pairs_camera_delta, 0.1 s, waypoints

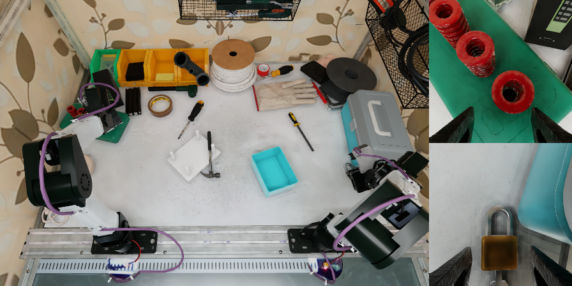R 473 98 847, 3 -7 100, 94 -35 -5, 46. L -402 -79 928, -37 -8 92, 80 -53 28, 47. Camera 840, -4 -48 -87

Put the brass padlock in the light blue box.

R: position x=+6 y=+4 z=+11 rotation rx=+1.5 ry=+0.9 rz=-1.3 grip=+1 | L: position x=+22 y=+13 z=-55 rotation rx=+2.8 ry=-0.2 rz=+0.8 grip=+1
